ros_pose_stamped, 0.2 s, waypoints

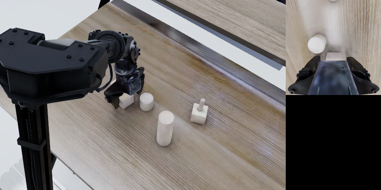R 302 124 31, 1 0 -100, -98 18 -1, 51. Camera 15 -153 602, 45 36 -82, 63 -78 0
pose: {position: {x: 0.3021, y: 0.1244, z: 0.0310}, orientation: {x: -0.640, y: 0.769, z: -0.001, w: 0.004}}
gripper: {position: 0.0509}

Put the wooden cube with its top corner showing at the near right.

pose: {position: {x: 0.3009, y: 0.1239, z: 0.0217}, orientation: {x: -0.635, y: 0.773, z: 0.001, w: -0.002}}
gripper: {position: 0.0000}
